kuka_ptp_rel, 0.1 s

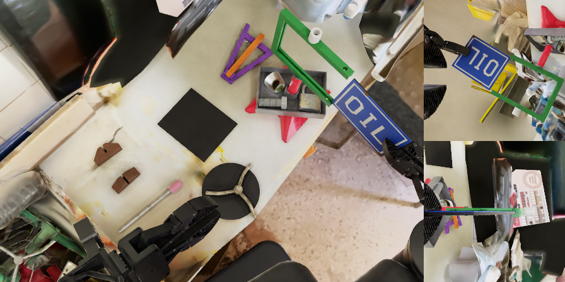R joints -75 -139 155 -118 -42 -64 -1, 161 -434 219, 98 8 -17, 8 -100 1, 4. L joints 6 29 -15 -140 166 21 60, 244 -57 315, 5 -98 -17, 47 -12 87, 19. Camera 146 6 1040, 25 -18 -95, -57 -82 0

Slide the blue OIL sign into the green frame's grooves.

R: PTP_REL {A1 -0.07, A2 0.11, A3 -0.12, A4 -0.15, A5 -0.01, A6 0.26, A7 -0.17}
R: GRIP(0.0)
L: GRIP(19.6)
